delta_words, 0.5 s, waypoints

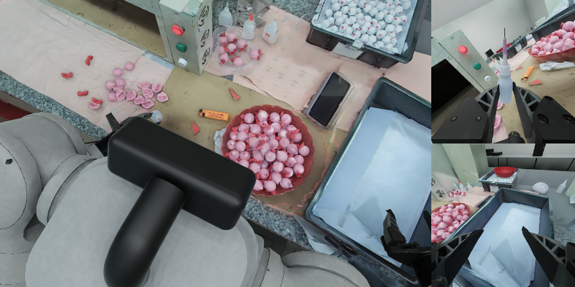R 413 691 18, 7 58 81, 99 4 -11, 82. L -154 777 268, 75 14 65, 50 52 -69, 25. Camera 875, 0 97 25, 100 0 0

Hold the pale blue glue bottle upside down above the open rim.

L left 70 up 23 away 29 tipaway 31 cw 2 tipleft 25 close 6
